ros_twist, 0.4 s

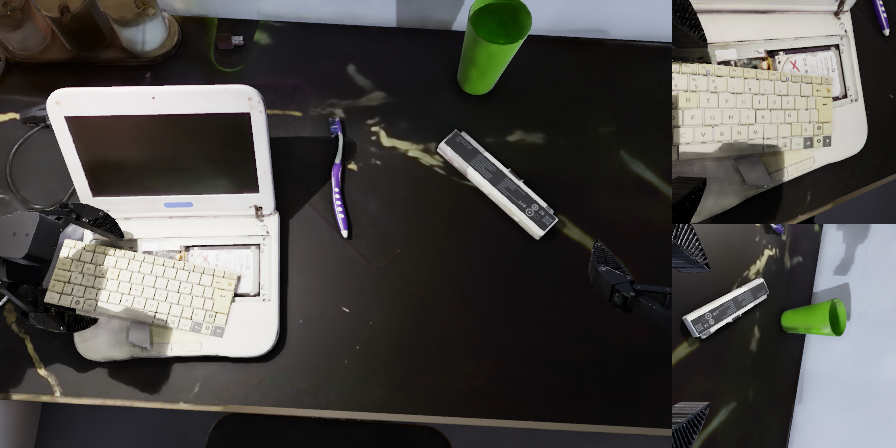R 373 -339 188, 78 20 -59, 25 -97 0, 105. L 322 299 40, -5 -53 -84, -99 15 -3, 105. Camera 153 -10 814, 32 2 -95, 5 -100 0

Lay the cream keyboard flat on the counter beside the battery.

right_twist: {linear: {x: 0.000, y: 0.000, z: 0.000}, angular: {x: 0.00, y: 0.00, z: 0.00}}
right_gripper: {position: 0.105}
left_twist: {linear: {x: -0.001, y: 0.001, z: -0.024}, angular: {x: 0.00, y: 0.00, z: 0.00}}
left_gripper: {position: 0.105}
